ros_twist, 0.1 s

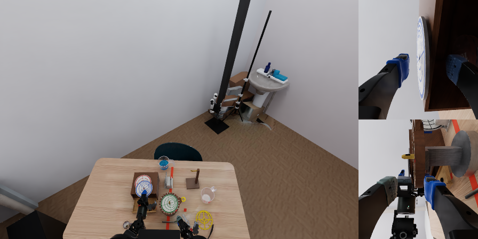R 184 -69 124, 85 52 -7, -6 -4 -100, 35. L 325 154 125, 100 3 -8, -8 -1 -100, 46. Camera -54 -70 1204, 71 1 -71, 2 -100 1

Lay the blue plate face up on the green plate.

right_twist: {linear: {x: 0.000, y: 0.000, z: 0.000}, angular: {x: 0.00, y: 0.00, z: 0.00}}
right_gripper: {position: 0.036}
left_twist: {linear: {x: -0.037, y: -0.009, z: -0.006}, angular: {x: 0.00, y: 0.00, z: 0.00}}
left_gripper: {position: 0.045}
